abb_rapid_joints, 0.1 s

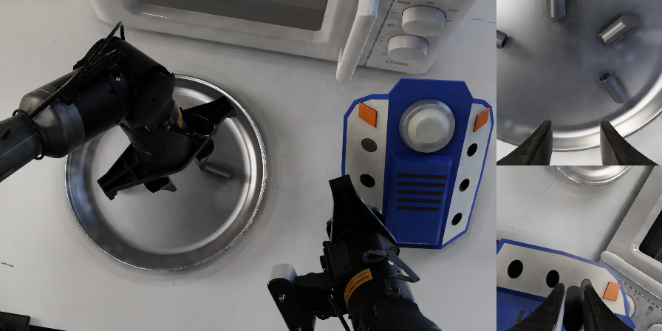R joints 59 69 -32 -51 37 -24, 218 -115 152, 64 17 -75, 63 44 64, 13. L joints -29 104 -66 -13 59 -72, 244 76 85, -12 -17 -98, 71 -71 3, 33. Camera 83 -32 893, 22 4 -98, 18 -98 0
T_ROB_R: MoveAbsJ [59.2,68.9,-32.1,-50.6,37.4,-24.1], vmax, fine, tool0;
T_ROB_R: g_MoveTo 12.8;
T_ROB_L: MoveAbsJ [-29.4,104.0,-66.3,-13.3,59.1,-72.5], vmax, fine, tool0;
T_ROB_L: g_MoveTo 33.3;

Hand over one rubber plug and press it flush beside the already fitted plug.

T_ROB_R: MoveAbsJ [54.0,72.0,-34.9,-42.5,37.9,-24.3], vmax, fine, tool0;
T_ROB_R: g_MoveTo 7.8;
T_ROB_L: MoveAbsJ [-31.1,103.3,-64.2,0.4,56.7,-81.1], vmax, fine, tool0;
T_ROB_L: g_MoveTo 33.9;
